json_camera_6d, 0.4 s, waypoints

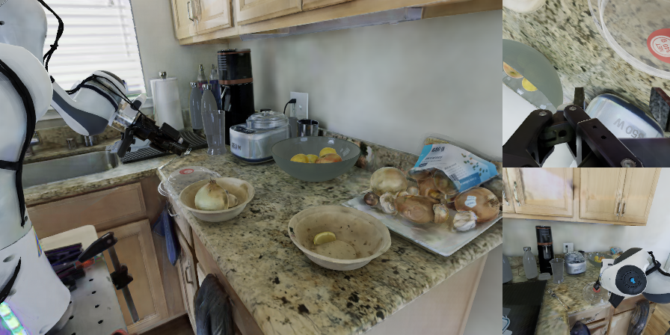R -225 -61 952, 81 46 36, -53 31 79, 62. Camera 412, -5 -93 -37
{"arm": {"position": [-0.225, -0.061, 0.952], "rotation": [-0.255, 0.829, -0.498, -0.526, 0.313, 0.791], "gripper": 0.062}}

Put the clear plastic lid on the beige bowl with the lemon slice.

{"arm": {"position": [-0.280, -0.048, 0.918], "rotation": [-0.015, 0.777, -0.630, -0.435, 0.562, 0.704], "gripper": 0.057}}
